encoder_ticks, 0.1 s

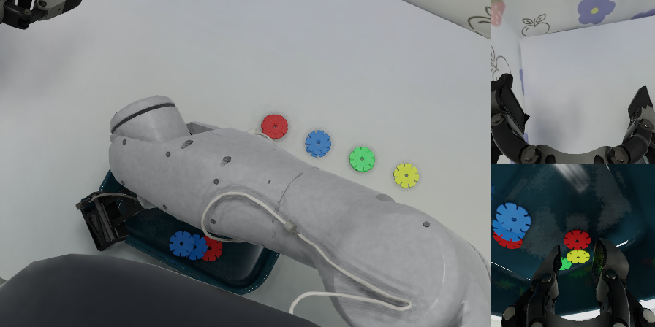R joints -3 -111 -39 -60 -29 -42 42, 306 130 31, 0 0 -100, 68 74 0, 37. L joints 82 -84 -117 -118 62 -34 -70, 460 349 243, 79 -20 -58, -26 -96 -3, 121. Camera 193 -10 1037, 17 7 -98, 37 -93 0
2016,788,1601,1362,1713,1574,2527,37,2983,1090,721,708,2751,1661,1252,121

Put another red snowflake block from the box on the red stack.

2017,793,1602,1359,1714,1575,2526,37,2983,1090,721,708,2751,1661,1252,121
